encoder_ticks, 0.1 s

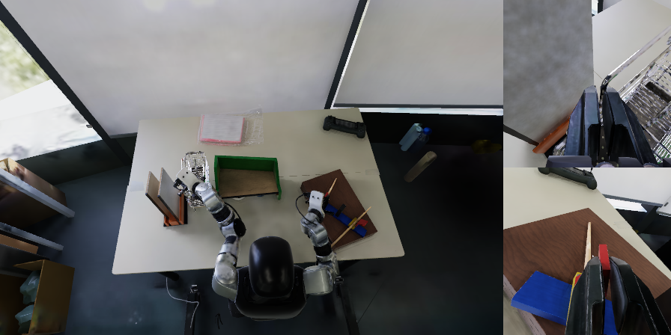R joints -20 -24 1 -30 39 66 -62, 337 -257 124, 76 -58 -28, -47 -80 38, 6. L joints -76 2 43 4 33 78 24, 388 320 205, 52 70 -50, 79 -61 -3, 4. Camera -99 42 1175, 49 0 -87, -3 -100 -2
1819,1778,2064,1711,2497,2795,1346,6,1179,2069,2541,2090,2418,2937,2321,4

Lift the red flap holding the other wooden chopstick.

1764,1770,2121,1748,2483,2889,1304,0,1165,2070,2515,2080,2422,2921,2324,0
